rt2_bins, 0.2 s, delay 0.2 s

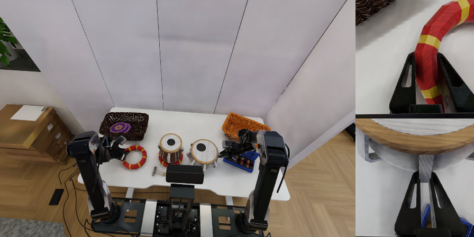R 320 -230 91, 0 70 -71, 100 0 0, 12. L 343 343 29, 58 -34 -74, -51 -86 -1, 26. Camera -130 13 928, 65 2 -76, 6 -100 2

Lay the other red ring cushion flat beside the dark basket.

0 128 128 128 128 128 128 255 128 128 129 128 127 129 131
